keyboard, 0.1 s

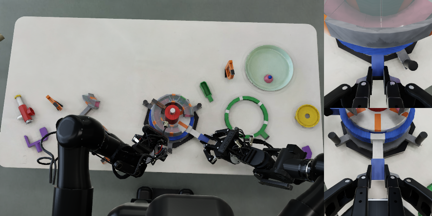R 157 1289 160, -56 75 37, 55 0 83, 24. L -27 1289 146, 19 94 28, 83 0 -55, 19. Camera 1358, 0 98 21, 100 0 0

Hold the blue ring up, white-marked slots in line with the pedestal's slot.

R> a3 w2 x24 L> x19
